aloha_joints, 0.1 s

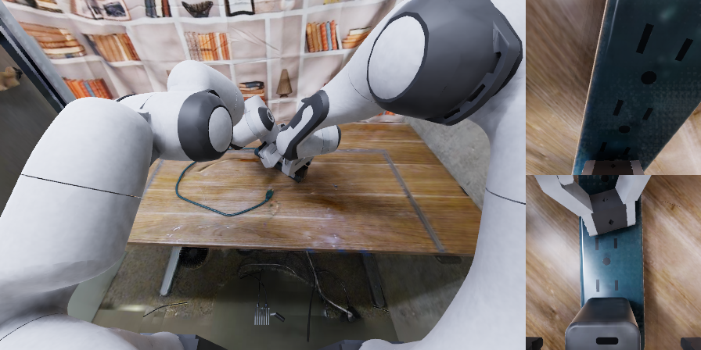R joints 9 36 4 -114 -4 150 14, 592 -121 61, 0 0 -100, 72 -70 0, 78. L joints -12 60 -9 -73 -31 120 -16, 646 -62 47, -29 -50 -82, 88 -47 -2, 0. Camera 15 4 628, 69 3 -73, 3 -100 -2
[-0.212, 1.041, -0.161, -1.271, -0.534, 2.090, -0.280, 0.00, 0.149, 0.622, 0.065, -1.987, -0.073, 2.609, 0.247, 1.00]

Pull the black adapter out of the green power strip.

[-0.213, 1.049, -0.166, -1.287, -0.540, 2.130, -0.252, 0.00, 0.149, 0.622, 0.065, -1.987, -0.073, 2.609, 0.247, 0.40]
